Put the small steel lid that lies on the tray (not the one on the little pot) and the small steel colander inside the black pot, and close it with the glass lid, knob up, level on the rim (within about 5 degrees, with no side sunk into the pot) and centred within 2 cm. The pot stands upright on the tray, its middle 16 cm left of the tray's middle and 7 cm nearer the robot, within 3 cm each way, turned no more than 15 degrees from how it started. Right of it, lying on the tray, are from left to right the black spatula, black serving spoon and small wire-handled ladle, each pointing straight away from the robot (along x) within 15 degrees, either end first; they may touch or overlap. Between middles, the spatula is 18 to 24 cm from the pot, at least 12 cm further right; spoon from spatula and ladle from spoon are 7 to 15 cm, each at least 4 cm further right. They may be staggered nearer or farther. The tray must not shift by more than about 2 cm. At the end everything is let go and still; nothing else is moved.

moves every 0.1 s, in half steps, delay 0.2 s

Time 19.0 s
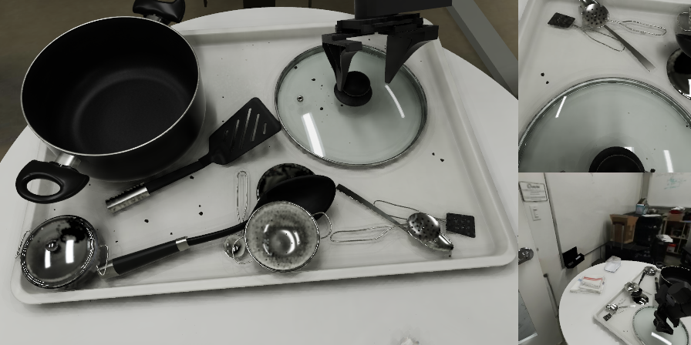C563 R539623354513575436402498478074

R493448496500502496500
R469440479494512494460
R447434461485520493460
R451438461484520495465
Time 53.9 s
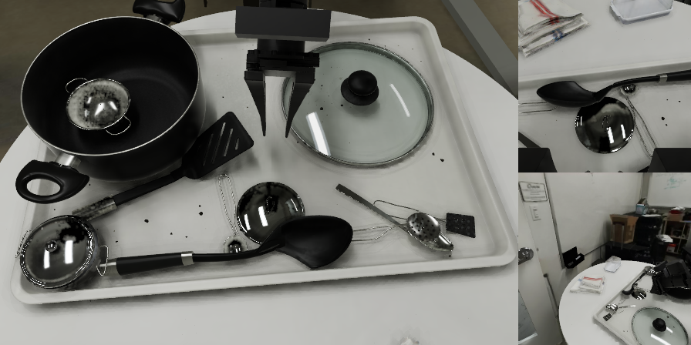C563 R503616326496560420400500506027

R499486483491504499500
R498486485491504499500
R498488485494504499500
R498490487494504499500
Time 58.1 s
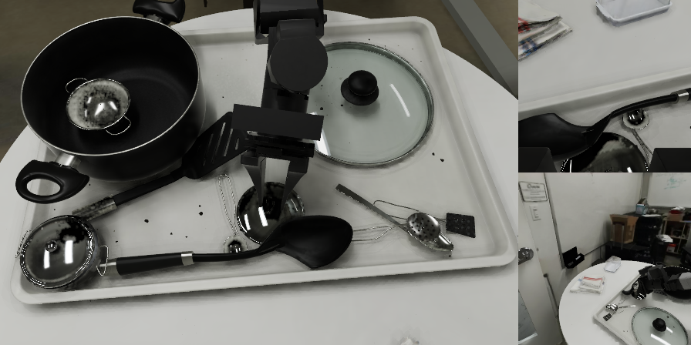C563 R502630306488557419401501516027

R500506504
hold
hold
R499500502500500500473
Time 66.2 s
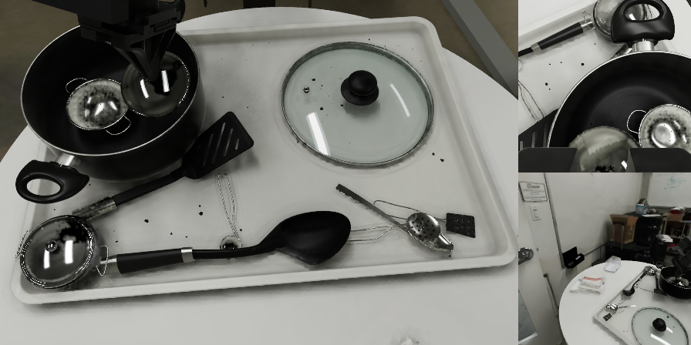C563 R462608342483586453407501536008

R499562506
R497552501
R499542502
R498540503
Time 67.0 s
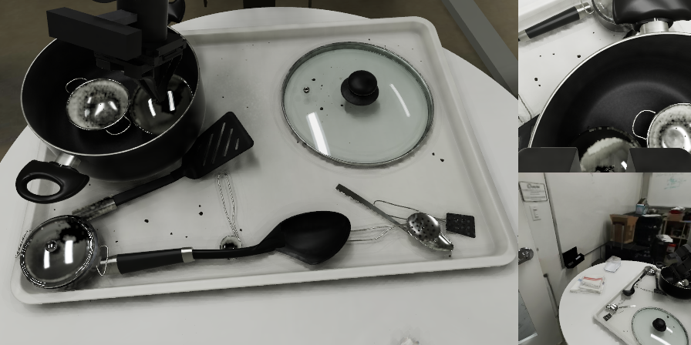C563 R461616342483586452407501536008

R501542510
R499534509
R499530509
R499526509
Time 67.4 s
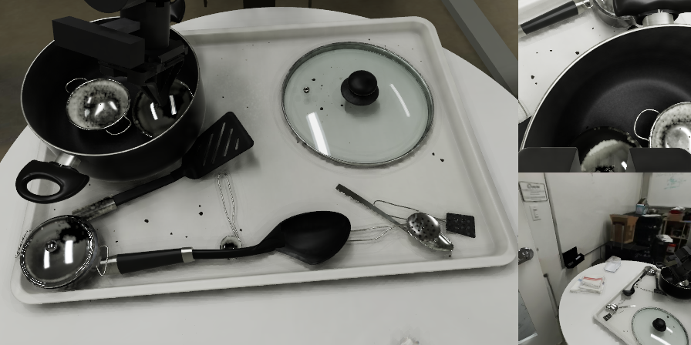C563 R462619342483586453407501536008

R499526509
R499526509
R501526510
R501524510
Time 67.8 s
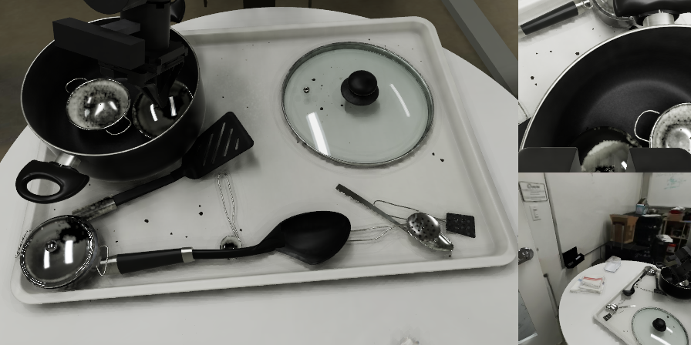C563 R461619342483586452407501536008

R500516507
R498506503
hold
R498496499
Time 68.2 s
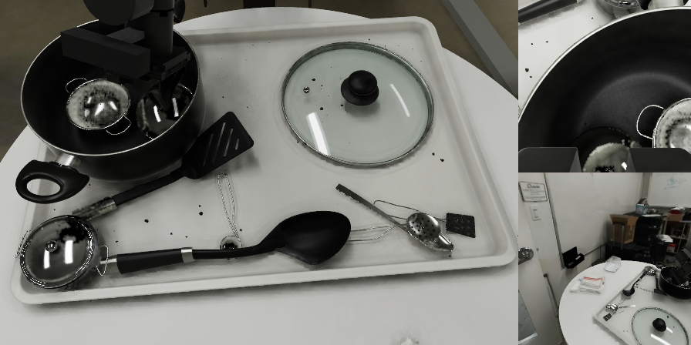C563 R462622343483587454406500535008

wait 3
R498496499
R498496499
R499496497
R499496497
R501496498
R499496497500500500514
R501496498500500500512
R499496497500500500512
R501496498
R499496497
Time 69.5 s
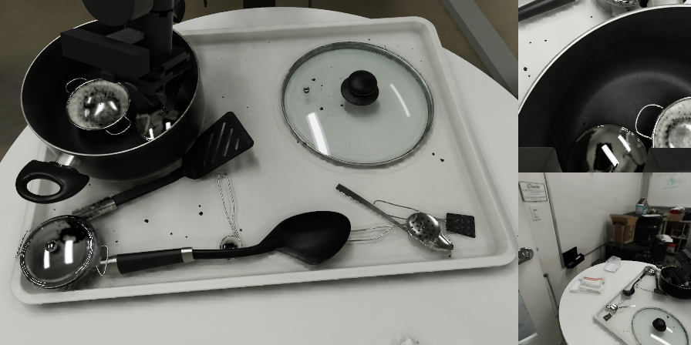C563 R461623344483587454406500535020

R499496497
R501496498
R499486497
R498478499
R495450497
R492424498
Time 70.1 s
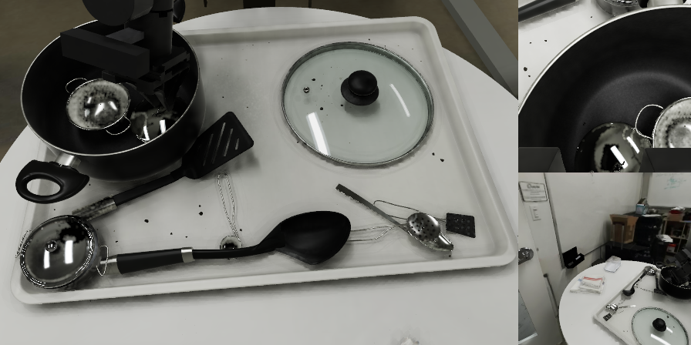C563 R462622344483588455406500535020

R490388494
R487356487495500501500
R503350488489496503540
R522362495489492503540
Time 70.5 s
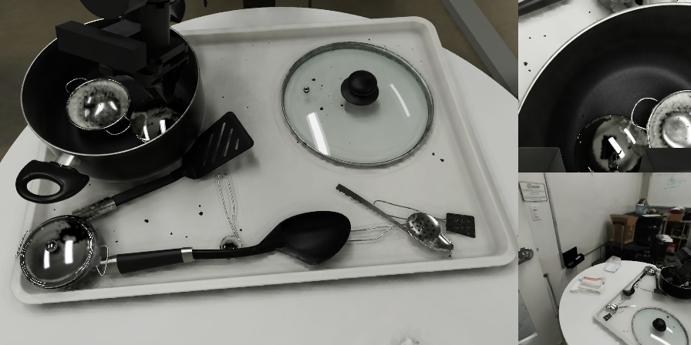C563 R461616345484589457407500535020

R554402512492488502540
R580446530497486501520
R593480536500484500506
R599490530496482500500
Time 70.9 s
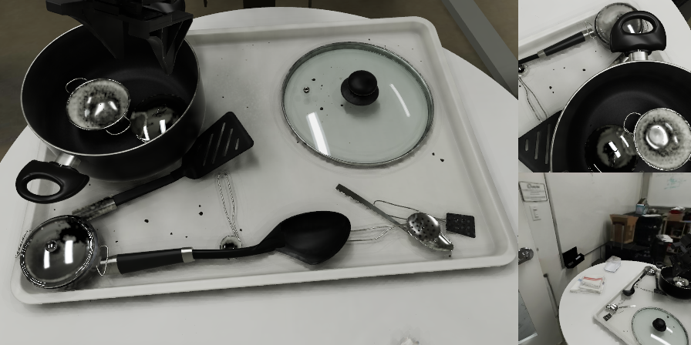C563 R464597344484585451406501533073

R592480518490484501500
R586466508483486501500
R562456491480490502500
R565454490477492503500
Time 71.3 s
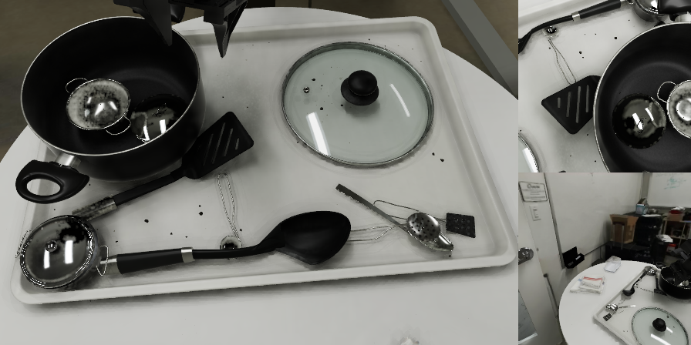C563 R479601352489588454403500523073

R569460495478492501500
R581466509481490500500
R568470504484492500500
R569468502483492501500
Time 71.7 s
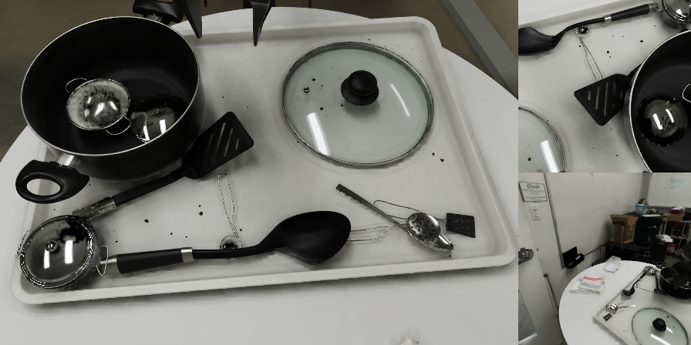C563 R492598354494585448401502514073

R569468502483494501500
R578468510483494501500
R562468505486496501500
R567474506484496500500
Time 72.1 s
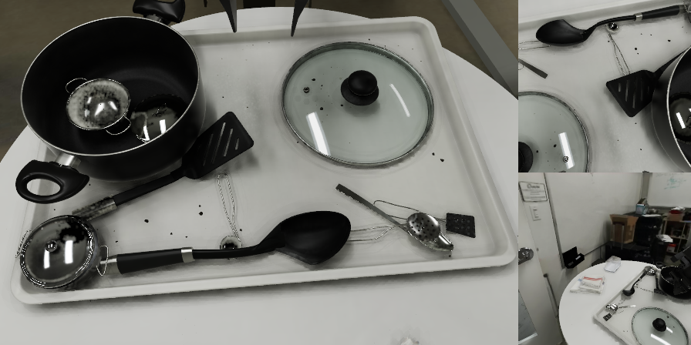C563 R502597357497583445400501508073

R568480508484496500500
R571486515486496501500
R579494516486496501500
R586498513484496500500
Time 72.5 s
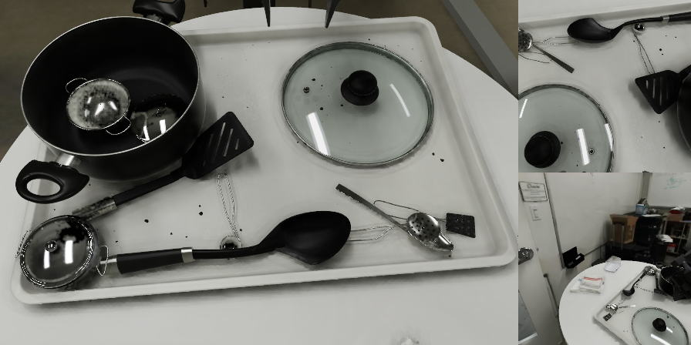C563 R515598360500582442400501501073

R574498510484498500500
R566506507485500498500
R555510506487502499500
R548516506489504498500
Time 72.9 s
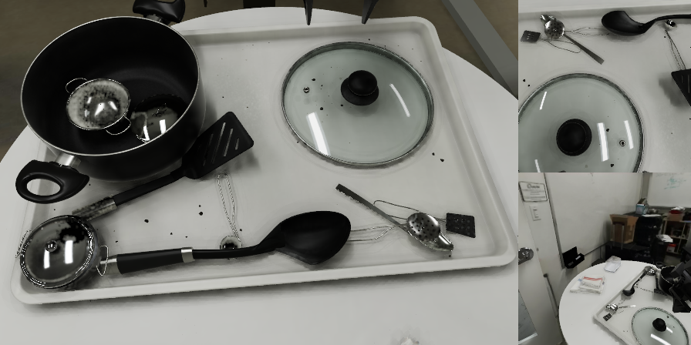C563 R526600363504580440400501496073

R535522507493504500500
R527532509496504500500
R516540512
R511542516
